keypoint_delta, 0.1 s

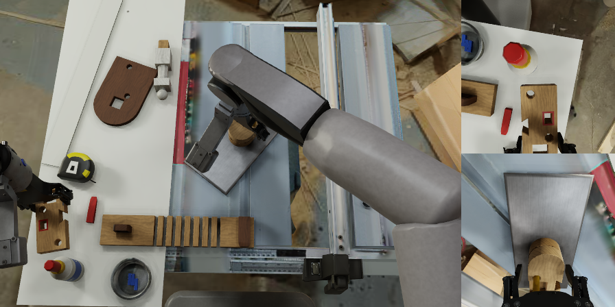R 31 863 361, 10 99 13, -78 0 63, 69. L -352 854 191, 3 100 -8, -98 2 -17, 55. Camera 909, 0 95 33, 100 0 0

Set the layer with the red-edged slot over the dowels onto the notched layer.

R500462493498502494496500506 L512472504554500518471498513
